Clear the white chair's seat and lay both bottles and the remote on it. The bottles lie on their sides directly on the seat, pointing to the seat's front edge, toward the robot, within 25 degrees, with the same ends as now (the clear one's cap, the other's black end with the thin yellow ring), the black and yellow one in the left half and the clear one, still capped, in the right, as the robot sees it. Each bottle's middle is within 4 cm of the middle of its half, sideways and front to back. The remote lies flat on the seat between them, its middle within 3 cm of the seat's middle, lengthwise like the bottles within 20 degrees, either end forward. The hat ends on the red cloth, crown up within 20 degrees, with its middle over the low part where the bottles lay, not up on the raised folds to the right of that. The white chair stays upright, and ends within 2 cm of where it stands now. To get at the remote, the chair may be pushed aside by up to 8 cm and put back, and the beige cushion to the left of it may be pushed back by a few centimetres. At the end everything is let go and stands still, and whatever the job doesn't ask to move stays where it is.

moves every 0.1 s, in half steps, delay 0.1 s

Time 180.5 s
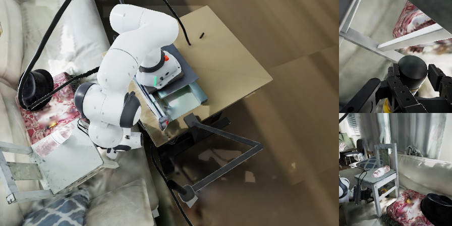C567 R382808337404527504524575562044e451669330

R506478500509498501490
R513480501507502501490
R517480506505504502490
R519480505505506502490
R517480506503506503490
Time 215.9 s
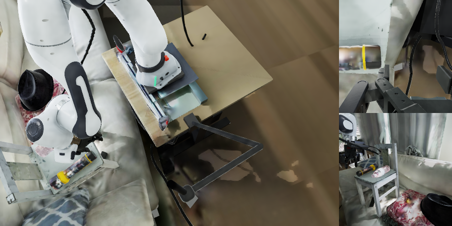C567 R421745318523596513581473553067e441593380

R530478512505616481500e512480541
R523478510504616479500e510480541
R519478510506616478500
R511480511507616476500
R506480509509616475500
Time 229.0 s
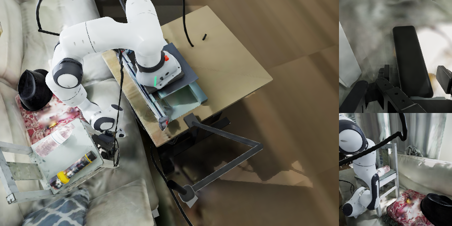C567 R401842323465568436411499546067e405684382

R500498500500500500485
R502498499500500500478
R504500500500500500487
R504502500500500500460
R504502500500500500460
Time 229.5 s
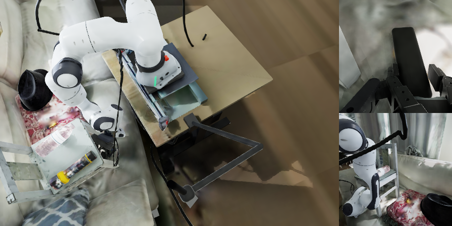C567 R401842323465568436411498546044e405683382

R503502501500500500460
R503502501500500500460
R503502501500500500460
R503502501
R503502501
R503502501
R503502501
R503502501
R503502501
R503502501
R503502501
R503502501
R503502501
R503502501
R503502501
R510494509502498499490
R516484517506496498490
R525478531510492498490
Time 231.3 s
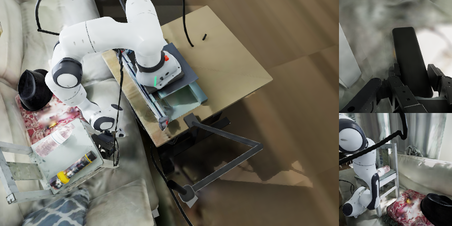C567 R402841323465568436411499546042e404683382

R527470541514488499490
R526464550519484499490
R523460551521482498490
R523456553521478498490
R523452553522476500490
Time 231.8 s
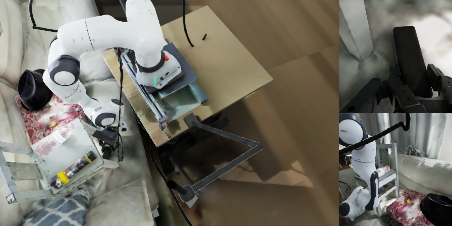C567 R409839331472574439408498540042e403678382

R526450554522472500490
R528450554520470501490
R526448550518466502490
R525448546516464502490e503430475
R521446541514460503490e506430476
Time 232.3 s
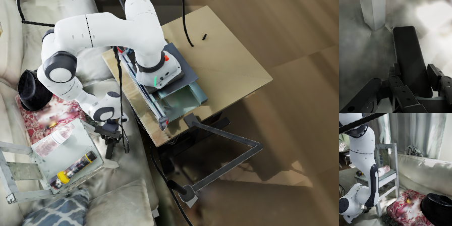C567 R415834342482582446403496525042e402668379

R517444538513458501490
R514440535512456502490
R510436535511456500490
R507426538513456499490
R506416543514454499490
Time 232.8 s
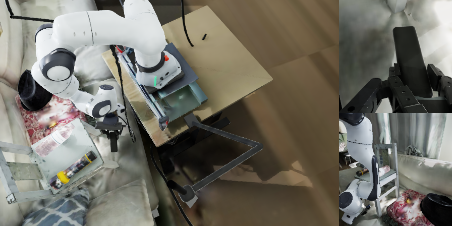C567 R420827350496587450400496501042e403658376

R506400547520462496490
R505386550526470496490
R504370543532484494490e545362471
R506356532533494491490e555356472
R506346500527498493490
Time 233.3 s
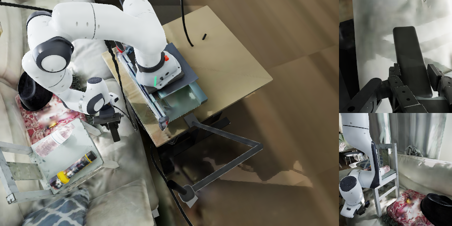C567 R421812362508594466401503484042e406643374

R506342472520498496490
R505336453516498502490
R503330449515496505490
R502324452517500510490
R501318454519502514490e618354509
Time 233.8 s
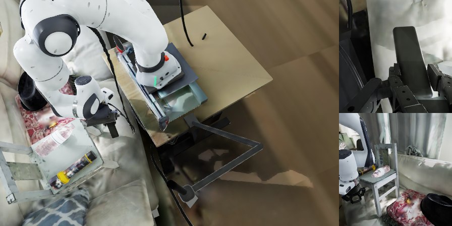C567 R423787358511598481402508484042e418620371

R498316458519512520490e630360513
R498316458520518522490
R492326458515530526490
R486338458509540529490
R474364456504546533490
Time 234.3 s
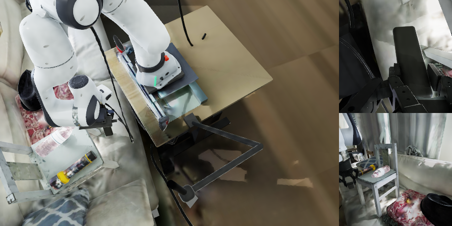C567 R423758350500600496400499496042e438600371

R466384453501548536490
R455412440498548538490
R447434431496546538490
R433462423491544536490e556508456
R423482419485544534490e539522446
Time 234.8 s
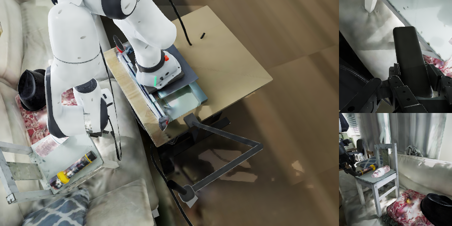C567 R417740342477597501406478526042e458592368

R417502421480544530490
R415518426478546526490
R417530427474542521490
R420538424471540518490
R421538426467536515490
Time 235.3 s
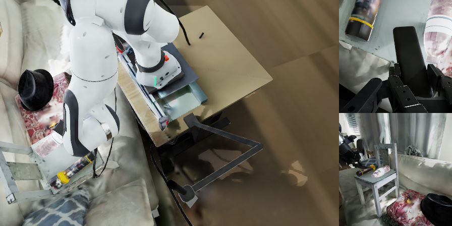C567 R404740330460592497423468556042e468596358

R421536426467532513490
R422530428467526513490
R421528430467524515490
R423526436469520514490
R425524442470518512490
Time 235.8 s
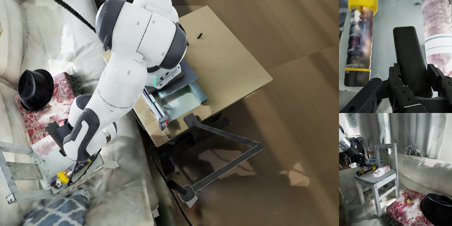C567 R394745320453588487439479576042e486607345

R440520451476512510490
R451516459481506507490e530566462
R467510466490502506490e522548474
R480508471493500505490
R487506473495498504490
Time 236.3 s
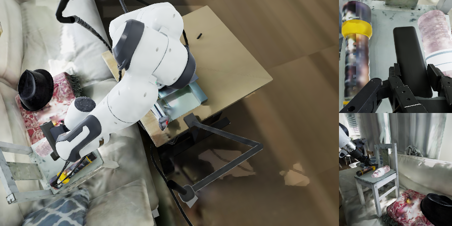C567 R387747316449584482446486583042e493617338

R490504474494496502490
R489504477496496501490
R487502479
R489502483
R491502488
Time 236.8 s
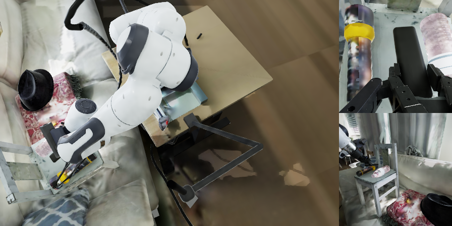C567 R386747314448583480446486583042e495619337

R493504494
R496502500
hold
hold
hold
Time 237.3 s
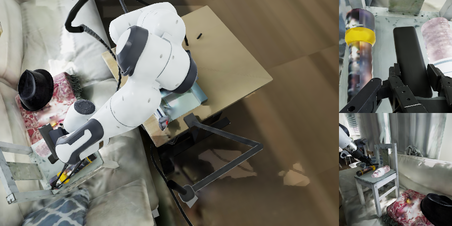C567 R385748313447583480446486583042e494620337

R506502498
R506502498
R506502498
R504500500
hold
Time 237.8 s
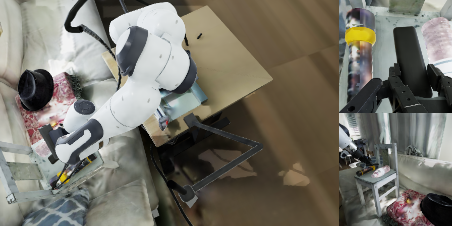C567 R385748313448583479445486583042e494620337

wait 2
R501516504
R501534504498502501490
R500552506
R493566509499500503490
R489568511
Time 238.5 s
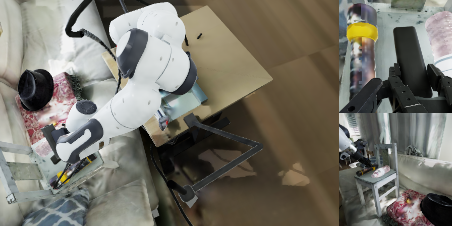C567 R387752313449583478446489583042e494622336

R485564510502498506490
R484552509502498506490
R485540506502498506490
R487532505502498506490
R489526504502500506490
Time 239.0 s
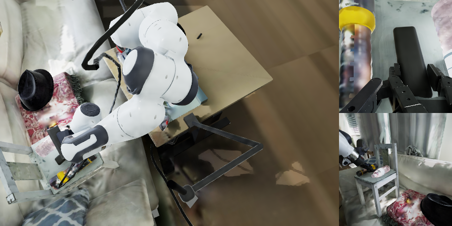C567 R386761315449583477446489583041e497632332

R491518504
R492512501
R492506501501498504514
R493504503501498504512
R493502503501498504512
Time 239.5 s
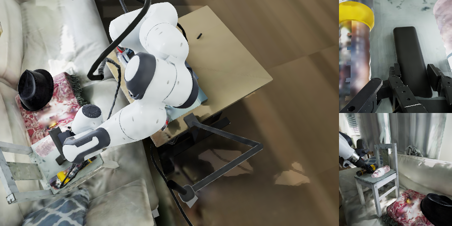C567 R386764315448582477446489584044e497635331

R493502503501498504506
R493502503
R494500502
R496498501
hold
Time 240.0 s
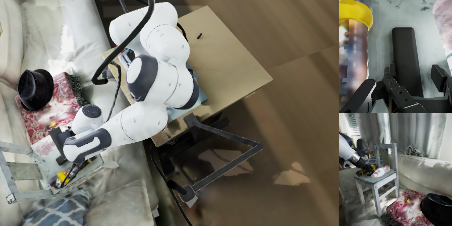C567 R385764315447582478445488583053e498637330

hold
hold
hold
hold
hold
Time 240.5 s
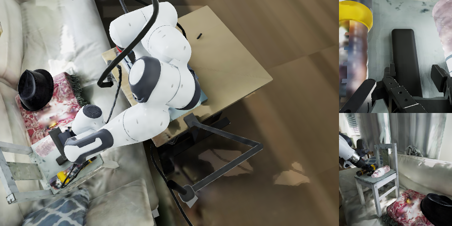C567 R385764315447581477445487583053e499638330

hold
hold
R510480504
R520460507
R526436511
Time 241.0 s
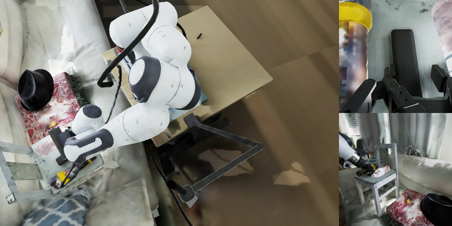C567 R385764315446581477446487583053e500637331

R536418516
R535398523498492490500
R529384534496484484500
R512384551491476478500
R502392564487470473500
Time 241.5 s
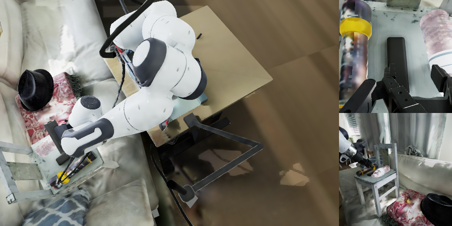C567 R386749318447581475443488581053e502626336

R480422596491460478500e410356577
R465448617497452488500
R447480633504448499500
R435504640509448505500
R426518639511450511500
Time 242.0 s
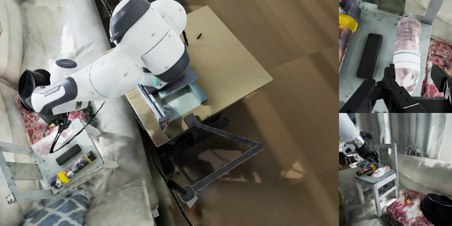C567 R377736337459583462426494567053e489610343

R415522639512450515500e363528479
R411528643515450516500e351542482
R409532644517450515500
R408540642517450517500
R412550642517450517500
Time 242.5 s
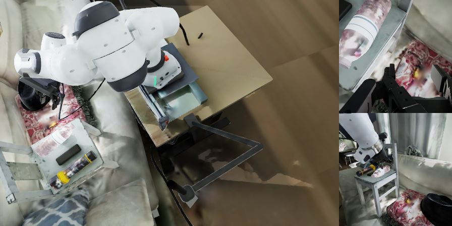C567 R362739364462581454412483544053e464614342

R420566644520452522500e333578523
R427578645522456528500e338582536
R434588647524462538500
R435590644522466549500
R440596642522470556500
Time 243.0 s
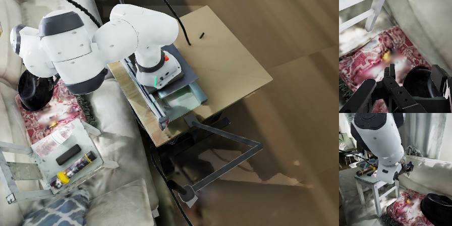C567 R347747392457577452410462519053e435626347

R449604643523472558500e369616576
R454612645523472558500e372626594
R456616644523474558500
R457616646521474558500
R459618646521474558500
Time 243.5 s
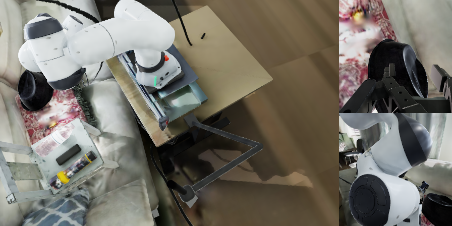C567 R338762419437561453430428501053e413645363

R464618637520474555500e415630682
R467618627518474551500e435618698
R467602606513478544500
R463580592510482541500
R471564561507486529500e490556637
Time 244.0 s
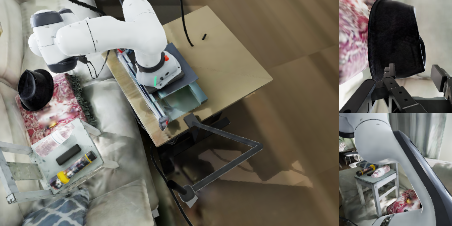C567 R333778444425543450459410485053e399665391

R477556535506488521500e499534610
R487542510503490512500
R491528499501492504500
R497524493502494499500
R504524488503494497500
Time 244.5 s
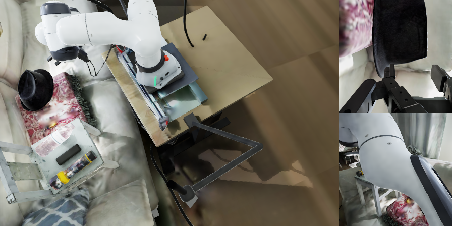C567 R329783452422534448472406481053e398671408

R508526488502494495500
R509526490502496495500
R507524495
R504518500
R501510504
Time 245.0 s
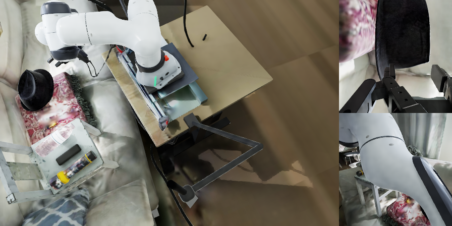C567 R329785450423535446471406480053e398671408

R500504504
hold
hold
hold
hold
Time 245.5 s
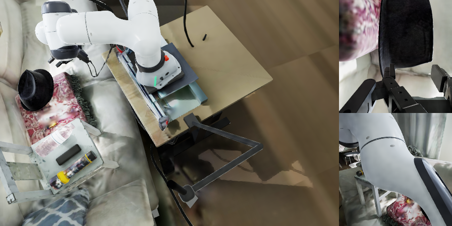C567 R329786451423536446471407480053e398671410

hold
R491516506500502500500
R484532513500506500500
R470556521500510500489e506520553
R458572530498514501489e511530571
R450572526497514503489
R449564523497510503500
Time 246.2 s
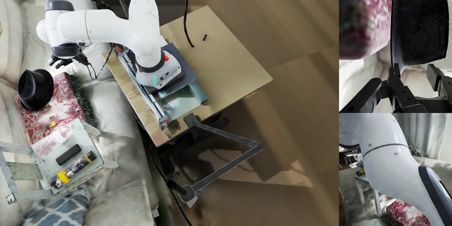C567 R326794453421537451468407481042e399673414

R448556505e517540554
R447550487e515536543
R447540476
R452532476
R461530479
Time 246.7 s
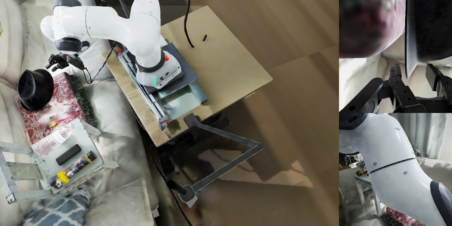C567 R316801453419536454469407482039e401678422

R470530478e511524523
R483526485e510518524
R491518495
R499512503498500501460
R504512500500500500460
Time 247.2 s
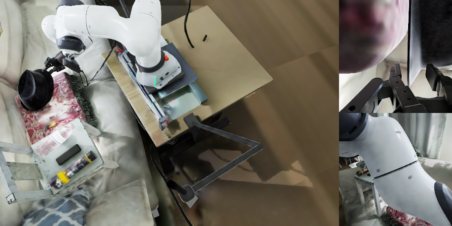C567 R310804450419536453469407482038e402681425

R507514495500500500463
R507514491499500498473
R505512491497500499481
R505508496499500498488
R504506499500500500488
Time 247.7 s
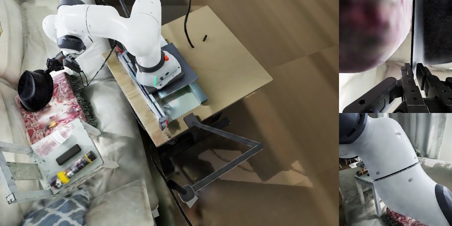C567 R311805450419536453469407482012e402681426

R504506500500500500488
R504506500
R504504500
R504504499
R504504499
R504504499
R504504499
R504502499
R504502499
R502502499
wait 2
R495480493
R489458487
R483430479
R476400471e477394485
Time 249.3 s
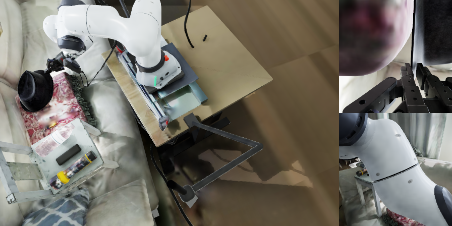C567 R311805449419535453469407482011e402680425

R474366463497496503490e477370490
R479342457494490507490
R489338451491488510490
R499340442490486513492
R511370440489486511494
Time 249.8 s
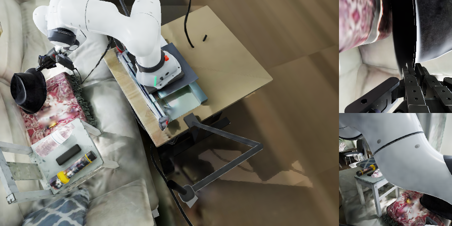C567 R306788444420532449473405482006e400668423

R517394439491488510495
R521414438492482507500
R522426435495474504500
R529430411494460502500
R534428390496448501497e501452493
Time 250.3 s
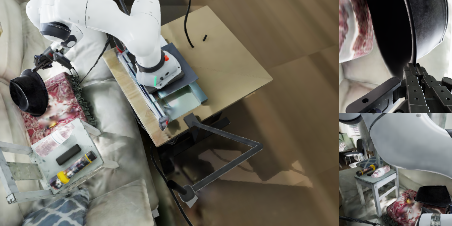C567 R308778433426528439478404482003e399659421

R540432368496438501497e501456487
R542434356497432503497
R534444370497438503497
R528454388496444501497
R521466423496456501497
